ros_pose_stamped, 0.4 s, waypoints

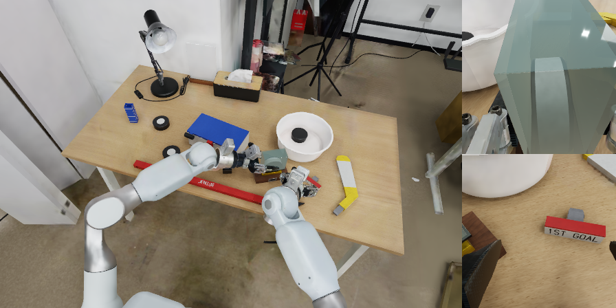R 637 -284 69, 75 -24 -62, -30 -95 1, 92. L 679 -172 78, 41 -84 -36, -90 -44 -1, 42. Camera 30 -184 952, 58 17 -79, 28 -96 0
right_pose: {position: {x: 0.6374, y: -0.2844, z: 0.0689}, orientation: {x: 0.890, y: -0.133, z: 0.431, w: 0.071}}
right_gripper: {position: 0.0917}
left_pose: {position: {x: 0.6788, y: -0.1721, z: 0.0775}, orientation: {x: 0.699, y: -0.438, z: 0.481, w: 0.297}}
left_gripper: {position: 0.0424}

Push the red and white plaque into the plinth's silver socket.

right_pose: {position: {x: 0.6381, y: -0.2978, z: 0.0593}, orientation: {x: 0.879, y: -0.183, z: 0.429, w: 0.095}}
left_pose: {position: {x: 0.6794, y: -0.1704, z: 0.0602}, orientation: {x: 0.700, y: -0.437, z: 0.480, w: 0.296}}
left_gripper: {position: 0.0000}
